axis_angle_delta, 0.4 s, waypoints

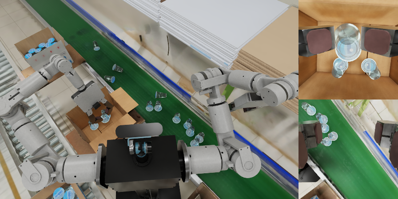R 260 -511 439, 30 -1 -95, -3 -100 0, 101. L 374 245 235, -16 -25 -95, -64 76 -9, 8. Camera -196 -26 1313, 54 -2 -84, -7 -100 -2

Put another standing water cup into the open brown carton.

right position: 0.0 0.0 0.0; rotation: 0.58 0.00 -0.81 0.1
left position: 2.7 4.6 -12.4; rotation: 0.82 -0.01 -0.58 3.8; gripper: 0.0
